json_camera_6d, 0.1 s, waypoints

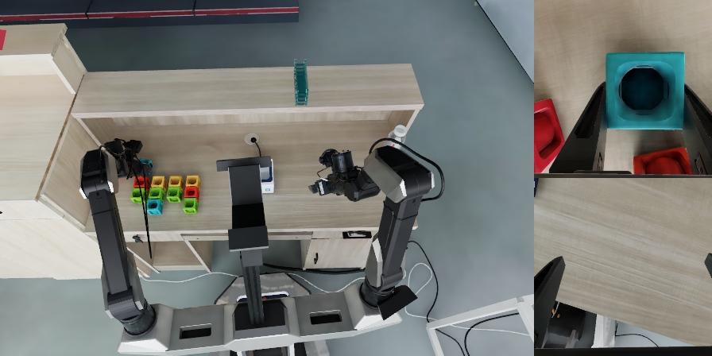R 196 15 1102, -21 -4 98, 95 -26 19, 106. L -480 -42 1288, 13 -9 99, 98 17 -12, 44. Camera 1108, -2 -50 -87
{"right": {"position": [0.196, 0.015, 1.102], "rotation": [-0.242, -0.966, -0.093, 0.947, -0.256, 0.194], "gripper": 0.106}, "left": {"position": [-0.480, -0.042, 1.288], "rotation": [0.159, -0.982, -0.107, 0.978, 0.171, -0.118], "gripper": 0.044}}

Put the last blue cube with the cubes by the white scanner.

{"right": {"position": [0.196, 0.015, 1.102], "rotation": [-0.242, -0.966, -0.093, 0.947, -0.256, 0.194], "gripper": 0.106}, "left": {"position": [-0.479, -0.053, 1.265], "rotation": [0.162, -0.981, -0.107, 0.977, 0.174, -0.122], "gripper": 0.030}}
